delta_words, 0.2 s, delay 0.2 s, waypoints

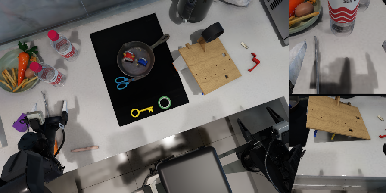R 367 720 48, -34 31 89, 94 3 35, 101. L -358 807 98, -11 36 93, 99 -2 13, 101. Camera 906, 0 99 16, 100 0 0

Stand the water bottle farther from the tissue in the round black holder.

L left 3 down 3 away 6 cw 1 tipleft 1
